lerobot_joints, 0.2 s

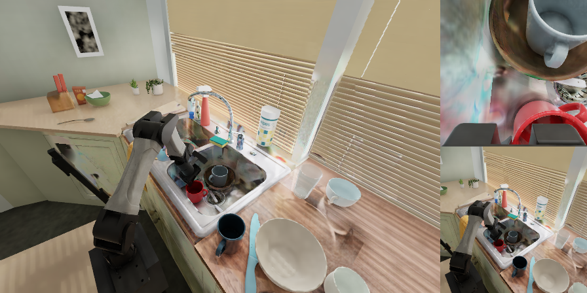R joints 38 150 83 -4 13 31, 357 263 -126, 39 2 -92, 9 -100 1, 7. Camera 47 -316 611, 53 60 -59, 77 -64 5
{"j1.pos": 38.4, "j2.pos": 149.5, "j3.pos": 82.6, "j4.pos": -4.0, "j5.pos": 12.8, "j6.pos": 31.2, "grip.pos": 10}

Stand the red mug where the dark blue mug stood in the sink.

{"j1.pos": 38.4, "j2.pos": 146.7, "j3.pos": 81.9, "j4.pos": -6.4, "j5.pos": 13.2, "j6.pos": 31.1, "grip.pos": 0}
